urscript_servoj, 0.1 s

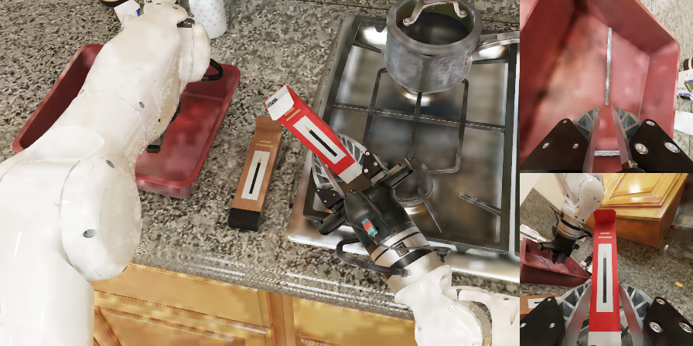R joints -16 -38 -22 -107 32 -16 -50, 556 -31 143, 82 53 20, 36 -76 53, 38. L joints -22 -89 82 -40 109 -18 50, 679 252 58, 39 29 -88, 91 4 42, 14. Camera -13 -19 839, 60 9 -79, 6 -100 -7
servoj([-0.2821, -0.6684, -0.3791, -1.8691, 0.5537, -0.2874, -0.8639]) # right
rq_move(144) # right
servoj([-0.3791, -1.5562, 1.4240, -0.7024, 1.8955, -0.3100, 0.8773]) # left
rq_move(212) # left

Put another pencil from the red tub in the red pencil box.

rq_move(185) # right
servoj([-0.3579, -1.5630, 1.4324, -0.6735, 1.9070, -0.2964, 0.8845]) # left
